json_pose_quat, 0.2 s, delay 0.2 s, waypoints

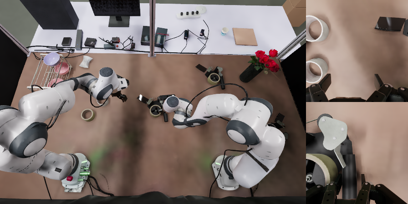R 399 -108 25, 17 3 -99, 12 -99 0, 42. L 447 249 159, 0 0 -100, -45 -89 0, 88. Camera 3 3 1182, 38 -1 -92, 1 -100 1
{"right": {"position": [0.399, -0.108, 0.025], "rotation": [0.008, -0.994, -0.062, -0.086], "gripper": 0.042}, "left": {"position": [0.447, 0.249, 0.159], "rotation": [0.002, -0.972, 0.233, 0.001], "gripper": 0.088}}

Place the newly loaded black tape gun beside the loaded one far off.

{"right": {"position": [0.400, -0.107, 0.028], "rotation": [0.005, -0.994, -0.063, -0.088]}, "left": {"position": [0.449, 0.249, 0.157], "rotation": [0.004, -0.972, 0.234, 0.001]}}
